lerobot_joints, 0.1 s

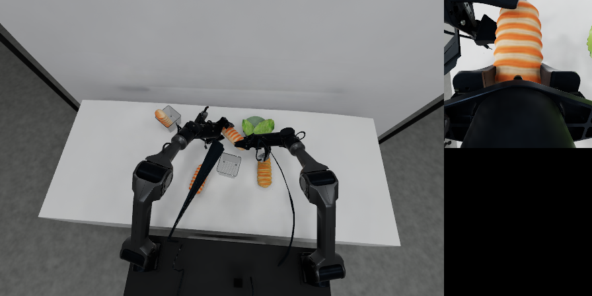R joints 7 146 -104 73 59 111, 476 -16 123, 8 86 -51, 64 -44 -63, 49. L joints -15 135 -95 -64 33 -5, 520 49 142, 41 -62 -67, -45 50 -74, 72. Camera 51 44 1047, 39 2 -92, 7 -100 1
{"right_j1.pos": 7.1, "right_j2.pos": 146.1, "right_j3.pos": -104.5, "right_j4.pos": 72.7, "right_j5.pos": 58.6, "right_j6.pos": 110.9, "right_grip.pos": 49, "left_j1.pos": -15.4, "left_j2.pos": 134.6, "left_j3.pos": -95.0, "left_j4.pos": -63.7, "left_j5.pos": 32.6, "left_j6.pos": -4.8, "left_grip.pos": 72}

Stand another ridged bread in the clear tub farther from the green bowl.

{"right_j1.pos": 7.1, "right_j2.pos": 146.1, "right_j3.pos": -104.5, "right_j4.pos": 72.7, "right_j5.pos": 58.6, "right_j6.pos": 110.9, "right_grip.pos": 38, "left_j1.pos": -16.0, "left_j2.pos": 136.0, "left_j3.pos": -96.5, "left_j4.pos": -63.8, "left_j5.pos": 32.5, "left_j6.pos": -5.2, "left_grip.pos": 72}
